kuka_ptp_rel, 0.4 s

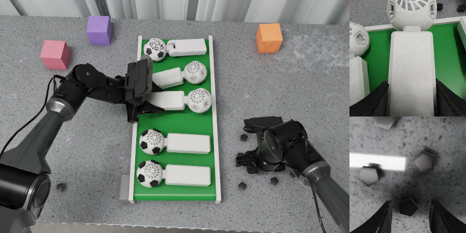R joints 21 87 -61 -1 65 19, 252 -201 19, 4 1 -100, 11 -99 -1, 38. L joints -14 110 -86 -54 64 98, 395 58 96, 8 -75 -65, -99 0 -11, 44. Camera -1 0 850, 42 2 -91, 3 -100 -1

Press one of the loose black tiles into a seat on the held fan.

R: PTP_REL {A1 0.17, A2 1.69, A3 -0.22, A4 -0.22, A5 0.15, A6 0.04}
R: GRIP(36.6)
L: PTP_REL {A1 -4.08, A2 -6.10, A3 2.17, A4 10.29, A5 -4.47, A6 2.56}
L: GRIP(0.0)
